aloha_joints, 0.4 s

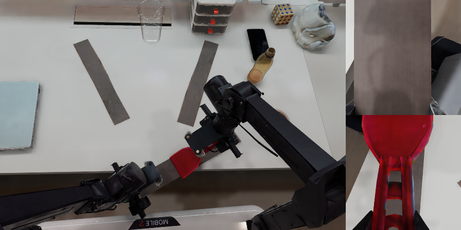R joints 22 92 71 -69 -5 -94, 251 -184 95, -7 8 -99, 89 45 -2, 36. L joints -62 85 32 -9 -2 2, 149 35 -1, 22 -39 -90, -89 -45 -2, 64. Camera -3 10 859, 41 -10 -91, -8 -99 7
[-1.086, 1.487, 0.564, -0.153, -0.036, 0.036, 0.75, 0.378, 1.612, 1.238, -1.206, -0.088, -1.642, 0.42]

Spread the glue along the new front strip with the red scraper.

[-1.086, 1.487, 0.564, -0.153, -0.036, 0.036, 0.58, 0.163, 1.665, 1.274, -1.209, -0.060, -1.868, 0.24]
